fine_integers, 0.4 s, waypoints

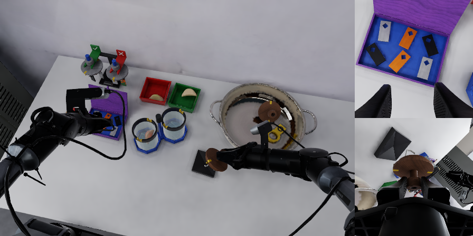R 299 -86 113, 14 84 -52, -61 49 63, 27. L 308 295 142, 49 8 -87, 24 -97 4, 34. Camera 22 -10 796, 47 10 -88, 20 -98 0
29912,-8572,11294,-6917,23110,12186,2654,30840,29514,14191,-29912,-3788,-7988,3397

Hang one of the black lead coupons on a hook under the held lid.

29914,-8572,11295,-6917,23110,12185,0,38497,27771,5020,-27257,-9233,-7123,3432
